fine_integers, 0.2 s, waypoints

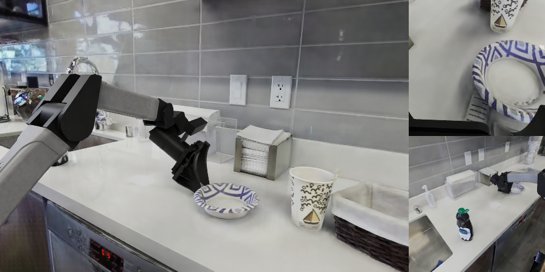R 524 23 12, 37 -75 -55, -90 -45 1, 55. Camera 70 -452 304, 68 70 -22, 72 -69 2
52422,2328,1164,20357,-12563,10945,5479

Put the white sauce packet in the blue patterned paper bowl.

52476,2537,535,20544,-12595,10774,5524
